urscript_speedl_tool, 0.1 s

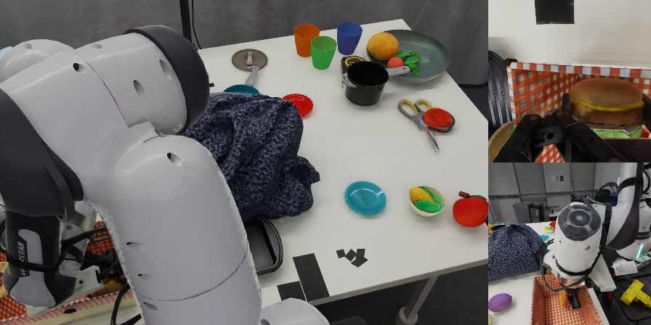R -272 922 483, 34 94 8, -91 35 -23, 68. Camera 965, 0 75 66, 100 0 0

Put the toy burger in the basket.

speedl(in_tool([-0.003, -0.004, 0.004, 0.02, 0.03, -0.02]), a=5)
rq_move(27)
